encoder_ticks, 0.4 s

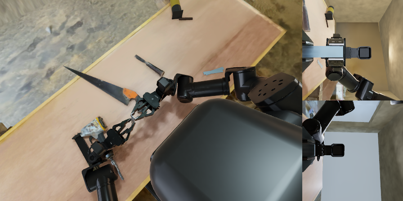R joints -11 -38 57 -84 -43 -36 53, 309 -4 227, 0 99 17, 100 0 0, 19. L joints 4 25 -28 -79 27 -26 -70, 309 28 177, 0 -100 9, -100 0 -1, 19. Camera 166 39 904, 20 -20 -96, -70 -71 0
1927,1619,2701,1095,1554,1634,2647,19,2095,2335,1733,1144,2356,1751,1252,19

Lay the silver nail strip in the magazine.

1927,1619,2701,1095,1554,1634,2647,45,2096,2333,1733,1144,2353,1752,1251,4
